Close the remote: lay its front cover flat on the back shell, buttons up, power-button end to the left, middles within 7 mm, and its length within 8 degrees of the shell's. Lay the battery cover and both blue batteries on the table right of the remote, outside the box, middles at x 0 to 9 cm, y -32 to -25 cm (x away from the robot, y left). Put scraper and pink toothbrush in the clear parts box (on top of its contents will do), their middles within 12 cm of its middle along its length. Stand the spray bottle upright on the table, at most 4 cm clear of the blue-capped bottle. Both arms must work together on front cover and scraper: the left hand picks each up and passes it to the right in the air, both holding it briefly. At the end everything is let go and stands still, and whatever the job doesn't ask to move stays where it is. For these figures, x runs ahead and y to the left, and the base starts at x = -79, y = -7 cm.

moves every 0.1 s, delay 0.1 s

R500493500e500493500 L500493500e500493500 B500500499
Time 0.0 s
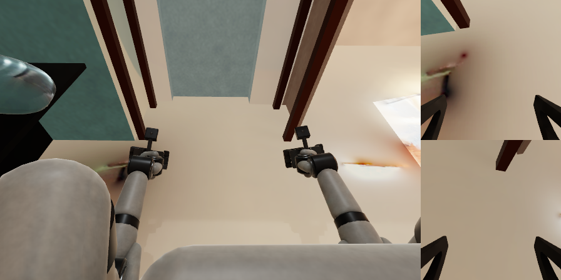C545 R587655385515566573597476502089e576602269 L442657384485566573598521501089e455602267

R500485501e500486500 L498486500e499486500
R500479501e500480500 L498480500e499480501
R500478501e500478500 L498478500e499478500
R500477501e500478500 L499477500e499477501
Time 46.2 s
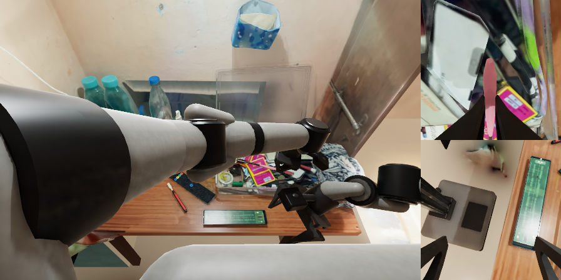C546 R537629303438577485475499597089e615533259 L552640352491600503465499406010e490557305

R511499500500500500460 L500499500500500500523
R521499500500500500460 L500499500500500500523
R533501499499501499460 L498487499500500500518
R536500500499500500477 L495475498500501500500
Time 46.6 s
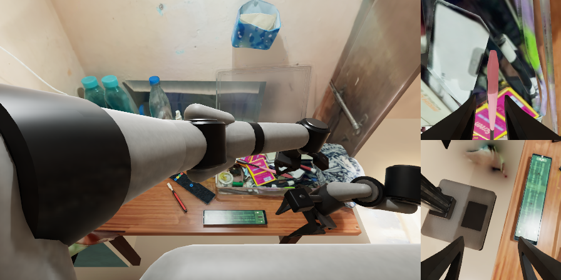C546 R542628302438577485475498597047e615531258 L553639352491600503465500407030e489556305

R528499499498500500494 L475468493501506501500
R520500499 L451472488501509502500
R508498499 L431481485500509504500
R503499500 L423485488500509505500
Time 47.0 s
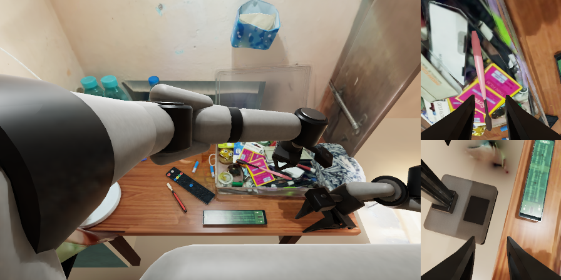C546 R551629302438577485475499597032e615528256 L545627347494600506454502411031e474550308

L426491485500511504500
L429495483501512503500
L429500481501511503500
L429501481500511503500
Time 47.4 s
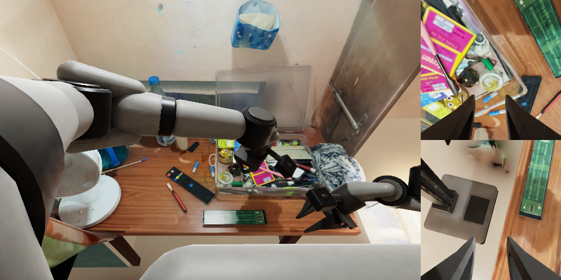C546 R552629302438577484475499597032e615528256 L516624340491599509437501422031e446539303

L431506482500511502500
L432511483501511502500
L436523482501510503500
L442531483501510502500
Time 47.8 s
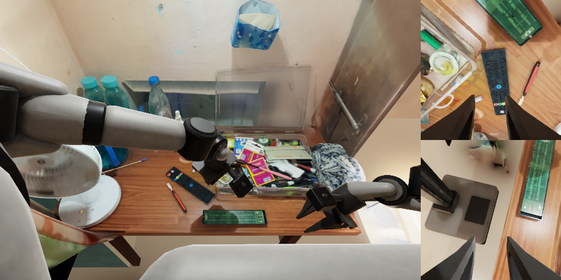C546 R552629302438577484475500597032e615528256 L494628334491599512425501433031e430532293

L453534485500508502500
L459535487499505502500
L474527488499504501500
L482519489
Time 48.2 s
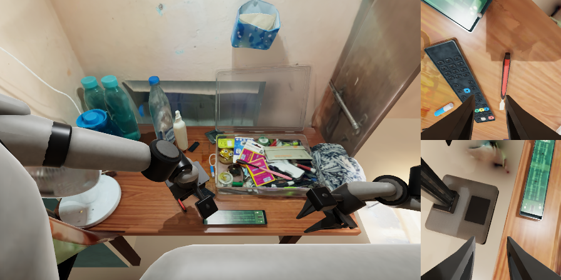C546 R552629302438577484475500597032e615528256 L478640330491599515418501443031e424532287

L491509494
L493504495
L495502495
L496502495
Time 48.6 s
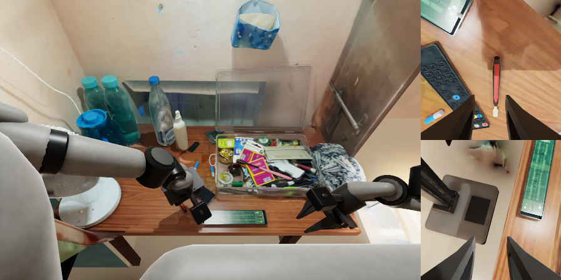C546 R552629302438577484475500597032e615528256 L475643329492599515417501444031e423533286

L496502495
L496502495
L497501496
L499500498
hold
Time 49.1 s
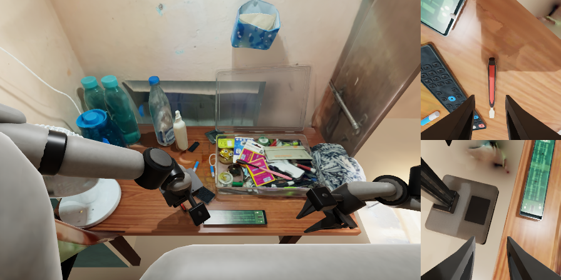C546 R552629302438577484475500597032e615528256 L474643328491599514418501443031e423533286

hold
R495494510499502507500
R489489521499504513500
R484483537498507521500
R478477544496508528500
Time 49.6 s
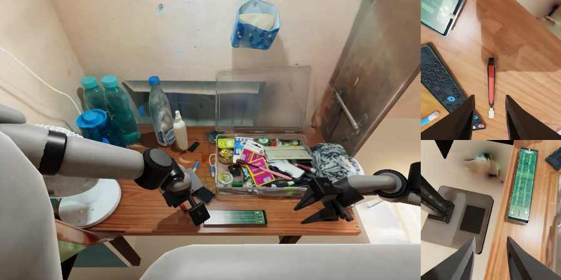C546 R550625309427567486480498598032e615532258 L474643328491599514418501443031e423533286

R480474551496509530500 L500509499
R481472551496509531500 L500519499
R486474547496508528500 L500523499
R490476541497507525500 L504520500
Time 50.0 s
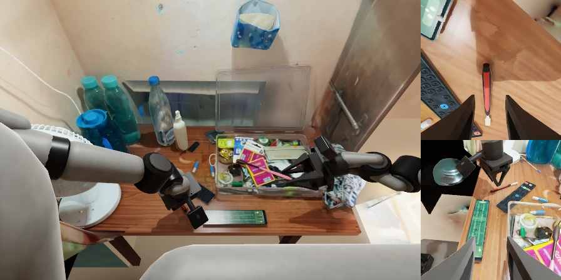C546 R544614330405531495494498600032e614547265 L473648328491599513418500443031e423536286

R493483527498505517500 L504513502
R495489517498503511500 L503508503
R497495507499501505500 L504502504
R499499503 L503500504
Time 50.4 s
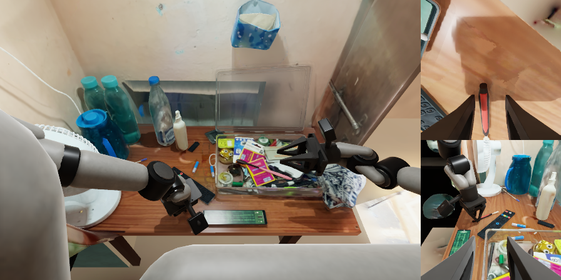C546 R542607341400510501501500600032e611556268 L473654326491599513418499443031e424540287

L503498504
L502498504
L502498504
L503498504
L502498504
L502498503
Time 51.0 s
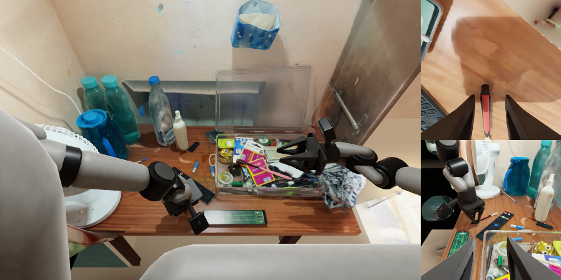C546 R542607341400509501501500600032e611557268 L474654327491599513418500443031e424540288

L500498502
hold
hold
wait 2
L500499501500499500469
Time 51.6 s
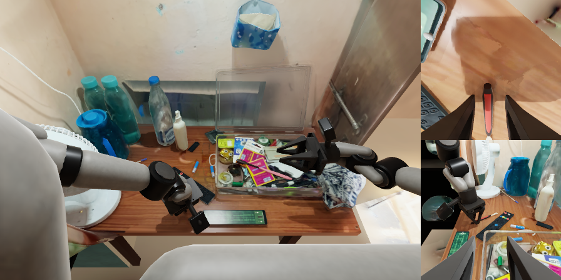C546 R542607341400509501501500600032e611557268 L474654327491599513418500443031e424540288

L500499501500499500469
L500499500500500500484
L500500498499500500492
L500500498499500500492
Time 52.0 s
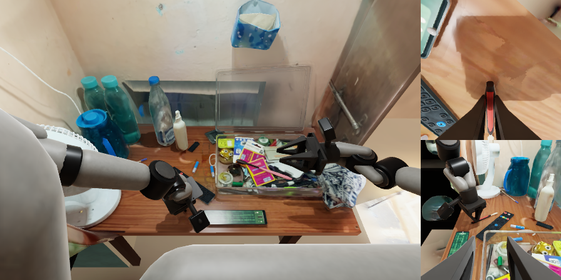C546 R542607341400509501501500600032e611557268 L474653328491599514418501443009e424539287

L500500499500500500492
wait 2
L501488498
L501476499
L510458498496497493492
L514448498492494487492
L521439500491493482492
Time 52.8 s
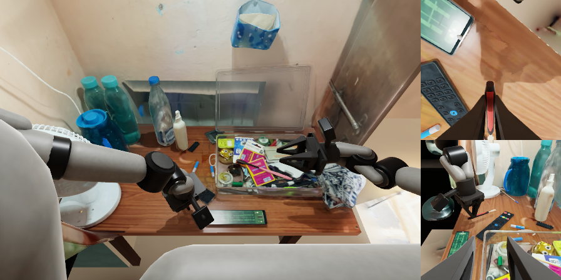C546 R542607341400509501501500600032e611557268 L479643326499600509419504441009e422535285

L522437499491493481492
L528444497489492478492
L532452496487491475492
L535468497486491473492
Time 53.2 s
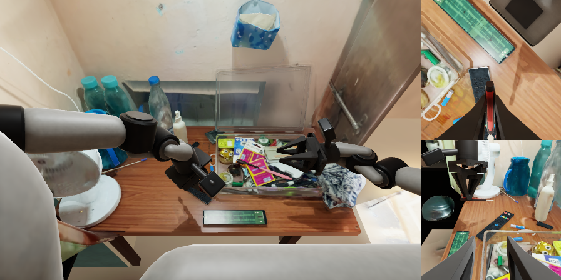C546 R542607341400509501501500600032e611557268 L490620325529596495429518431009e417527279

L536484496485491472492
L534495499484490472492
L535496502485490472492
L534495504485490472492
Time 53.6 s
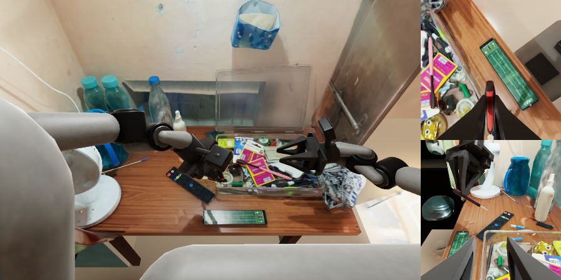C546 R542607341400509501501500600032e611557268 L505612325565574483448526418009e416534279

L532494505485491471492
L528493509485491471492
L525492510484491471492
L521490513484491471492
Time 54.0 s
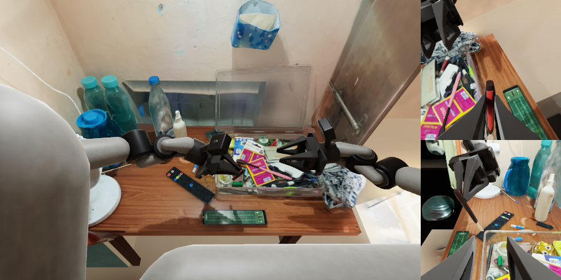C546 R542607341400509501501500600032e611557268 L516609329591538482471524407009e418550282

L518490513485491471492
L514490515485491472492
L511490516485492472492
L509490516487493476492
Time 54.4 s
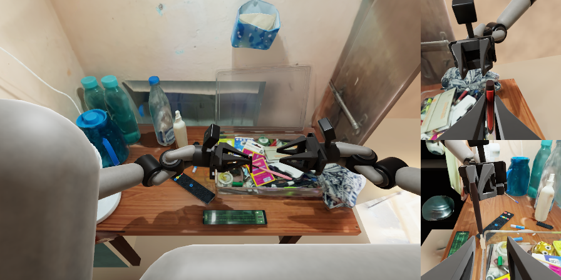C546 R542607341400509501501500600032e611557268 L522603337599491493494509401009e424568281

L509492513490495480492
L513492507495498489492
L517493502499499496492
L512495500
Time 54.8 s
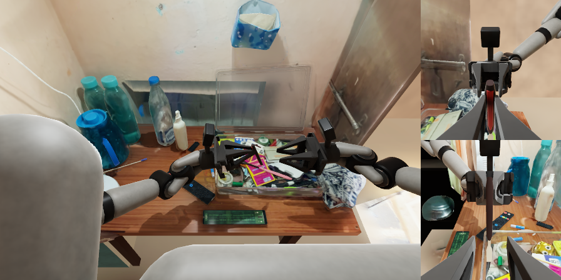C546 R542607341400509501501500600032e611557268 L526602341596473500500500400009e429578280

L506496499
L502498499
L501498499
L501498499
L501498499
hold
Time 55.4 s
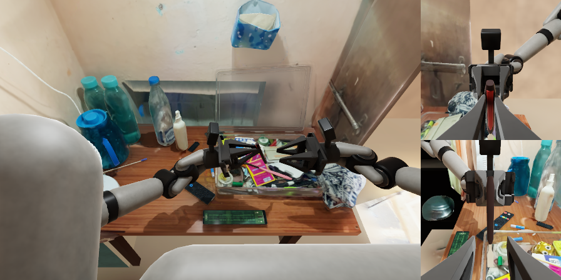C546 R542607341400509501501500600032e611557268 L528601341596473500500500400009e430578280

hold
R488500500
R476502499
R472500500
R476500499
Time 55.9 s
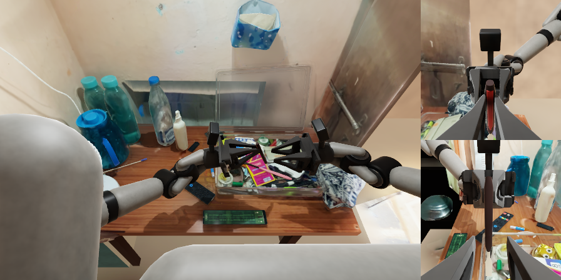C546 R535608341400509501501500600032e610559269 L528601341596473500500500400009e430578280

R482500501
R483500500
R489499500
R496498501
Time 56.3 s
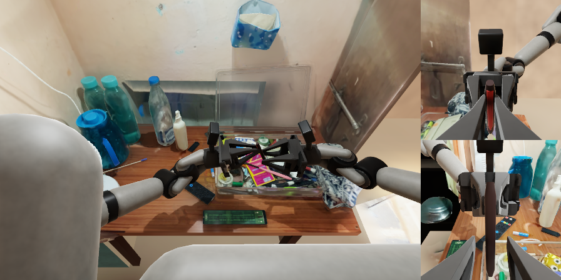C546 R529609341400509501501500600032e609561270 L528601341596473500500500400009e430578280

R500498501
R500498501
R500498501
R499498501
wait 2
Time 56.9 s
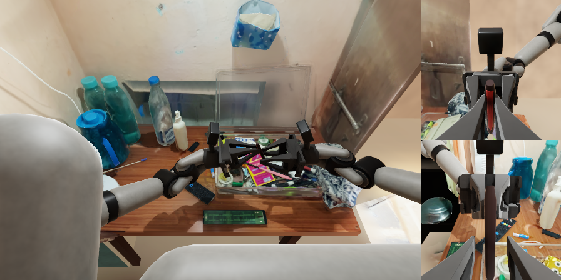C546 R529609341400509501501500600032e609561270 L528601341596473500500500400009e430578280

hold
R500499500500499500468
R500499500500499500468
R501500500500500500482
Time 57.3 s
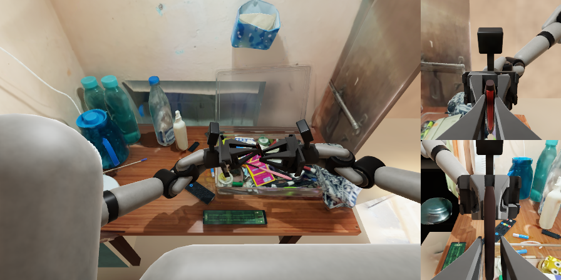C546 R529609341400509501501500600009e609561270 L528600341596473500500500400009e430578280

R501500500500500500492
R501500500500500500492
R500499500500500500492
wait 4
L500499500500500500540
L500499500500500500540
L500499500500500500540
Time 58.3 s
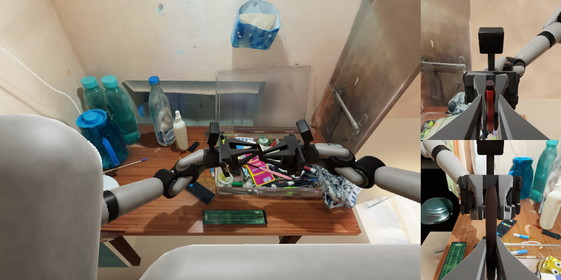C546 R529609341400509501501500600009e609561270 L528600341596473500500500400026e430578280

L500499500500500500527
L500499500500500500514
L500499500500500500506
hold
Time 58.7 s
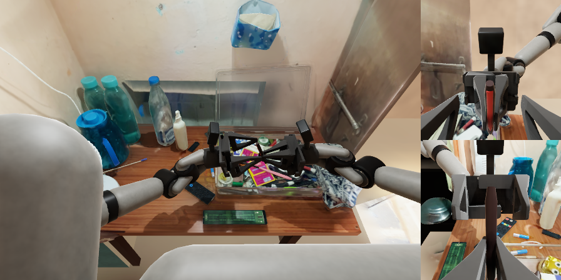C546 R529609341400509501501500600009e609561270 L528600341596473500500500400063e430578280

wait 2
L488503500500500502500
L476507499500501503500
R511496502500500498492 L478511497504504514500
R522492504500500497492 L487512497508506523500
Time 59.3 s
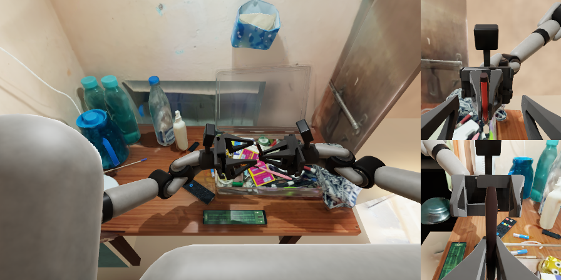C546 R529609341400509501501500600009e609559270 L524603339597477497497501400063e427576280

R518478511500500485492 L491508497511508528500
R508463520500500474492 L488508498511508529500
R504463513504499468492 L482510500511508530500
R509478501504500467492 L478509502512508530500
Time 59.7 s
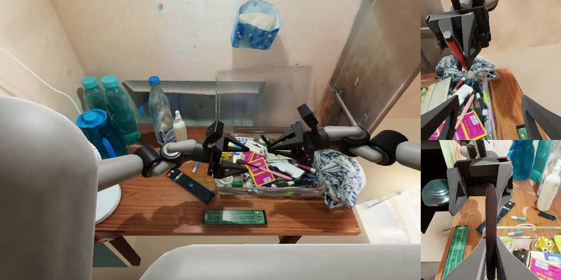C546 R534601345406534500501502600009e612547270 L520608337597517484482510402063e422562283

R515496512501500467492 L474507503512508530500
R517500534500500468492 L472506504511509530500
R514506551501500473492 L468505506511509530500
R510513556502499477492 L466505507511509530500
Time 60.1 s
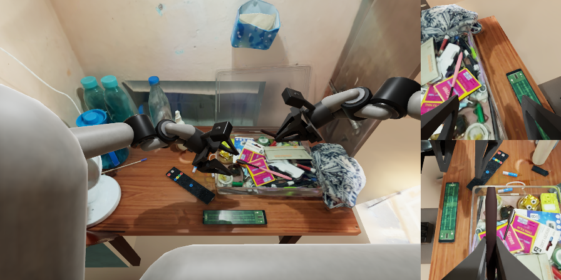C546 R541601353432573501502501600009e610536274 L511612337579558479465514408063e419547285

R508538541500499481492 L462515508510509530500
R505553526499499485492 L460524510510509530500
R504561513499498488492 L463540509509508527500
R505564508498499489492 L468551510508508523500
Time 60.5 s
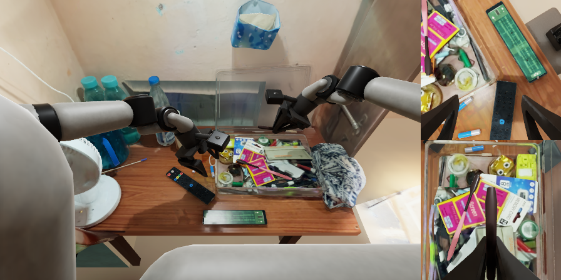C546 R547619370456590503502498600009e600546288 L493623341540590484446509416063e421539287

R503552506499499492492 L474551508505506519500
R500540505499499494492 L480547504503504515500
R498525503500499497492 L488533502502503510500
R498515503 L492522501501502506500
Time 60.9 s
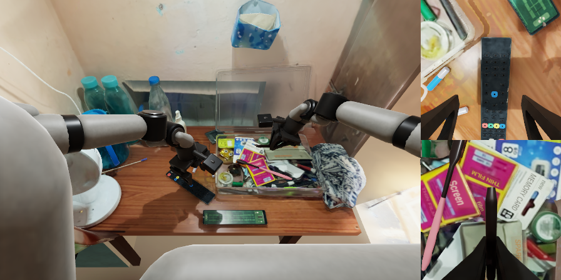C546 R549636372464593500502501600009e594554292 L485639344519598489440502420063e425543290

R499510502 L496511501501501503500
R501510501 L498505500
R500506501 L500503498
R500502502 L500502499
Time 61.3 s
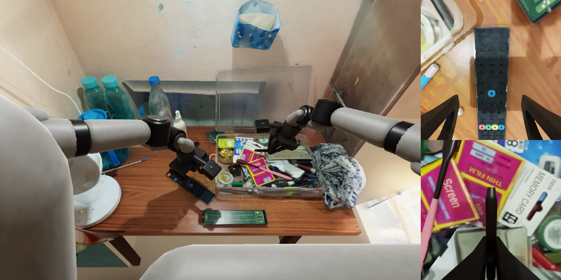C546 R549641371465594499501501600009e592557292 L483642345514598490439501421063e426545291

R500499503 L500503498
R500499503 L500502498
R500499503 L500502499
R500499502
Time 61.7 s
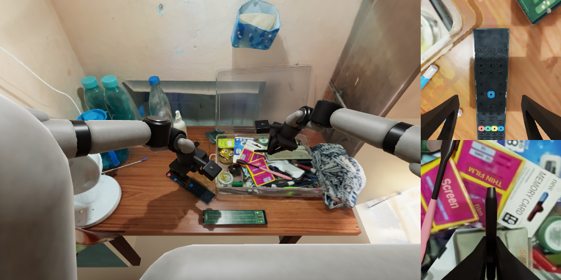C546 R548641372465594500501501600009e592557293 L483643344514598489439500421063e426545291

hold
hold
hold
R500499500500500499521
R500499500500500499521
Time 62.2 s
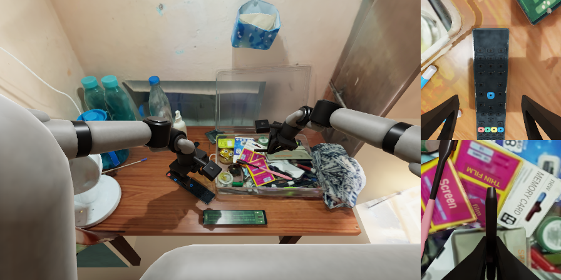C546 R548641372465594500501500600010e592557293 L483643344514598489439500421063e426545291

R500499499500500499517
hold
hold
hold
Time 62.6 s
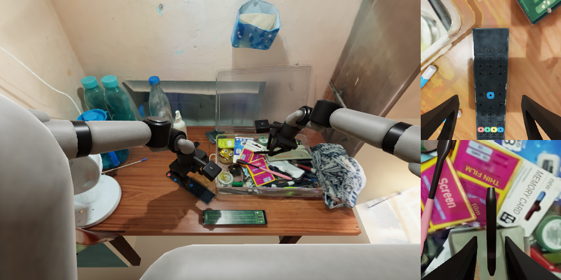C546 R549641372465594501502500600028e592557293 L483643344514598489439500421063e426545291

hold
R499487500 L500509500
R498475499500500501500 L500519500
R493464493498501503500 L502522499
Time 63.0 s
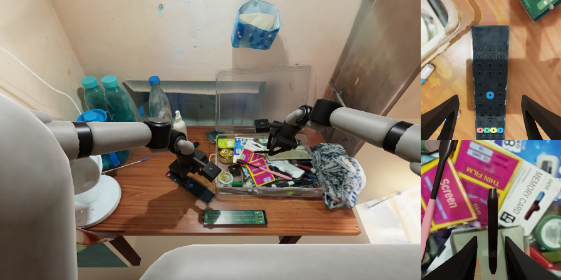C546 R548636372465594502502499600028e593555292 L482647344513599489439499421063e427547292

R490461487495502504500 L504518500
R491472486495501503500 L504510502
R494482490496501502500 L503506502
R498493492497501501500 L502502502
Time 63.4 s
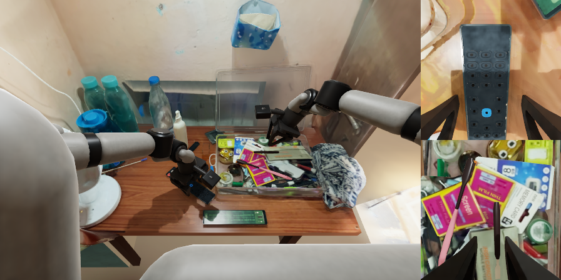C546 R545625370462593500504501600028e596550291 L483653343513598488439499421063e428551292

R499499493 L502499502
R499501495 L502497502
R499500496 L502497503
R498500496 L502497502
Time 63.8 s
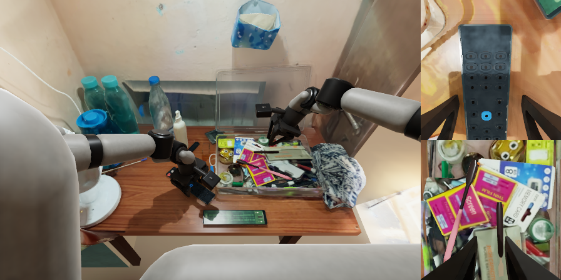C546 R545624369462593500504502600028e597549290 L483654343513598488439499421063e429552292

R498500496 L502497502
R499500497 L502498502
R500499498 L501498502
L501498501
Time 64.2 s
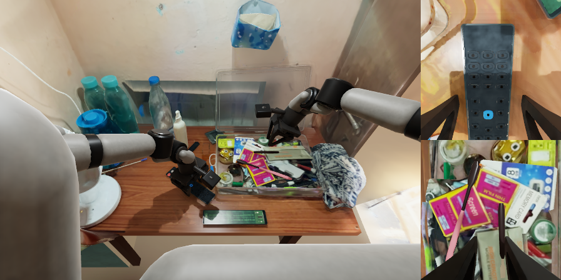C546 R544624369462592499504503600028e597549290 L483654344514598489439500421063e429552292

hold
hold
hold
R496500488495502505538 L500499500500499500460
R493500476490505510538 L500499500500499500460
